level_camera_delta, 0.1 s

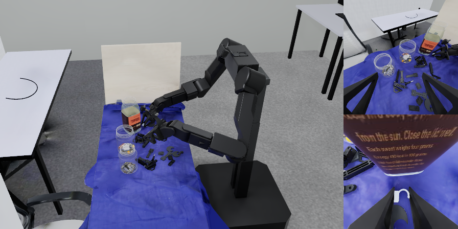R -183 1247 1706, -60 70 -37, -53 0 85, 31. L -112 1027 1332, -76 50 42, 48 0 88, 99. Camera 1260, 0 56 83, 100 0 0

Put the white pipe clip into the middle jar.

R501491502500500500492 L500500500500500500501
